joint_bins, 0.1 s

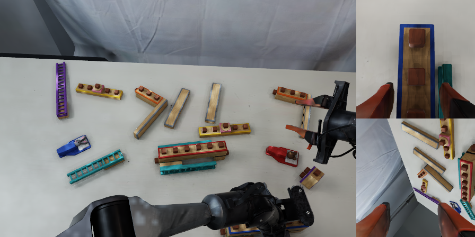R joints -22 81 -54 62 61 37, 344 -256 255, 59 58 -56, -77 19 -61, 44. L joints -63 135 -103 -14 34 21, 166 -245 49, 7 -49 -87, -99 -13 0, 45. Camera -7 -9 758, 55 3 -83, 5 -100 0

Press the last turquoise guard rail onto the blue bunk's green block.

128 128 128 128 128 128 116 128 127 129 128 128 128 117
